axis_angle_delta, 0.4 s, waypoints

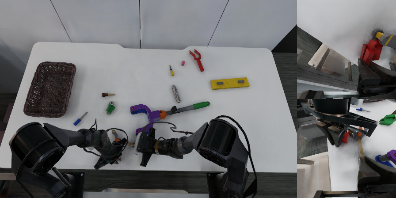R 155 44 25, 18 68 -71, 97 -26 -1, 9. L 95 129 24, -22 -20 -95, 70 -71 -1, 10. Camera -9 15 903, 41 -3 -91, -1 -100 3

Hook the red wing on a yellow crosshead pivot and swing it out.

right position: -0.2 -0.1 -0.1; rotation: -0.30 -0.21 0.93 0.5; gripper: 0.0
left position: 0.2 -0.2 0.0; rotation: -0.28 -0.93 -0.24 1.3; gripper: 0.0
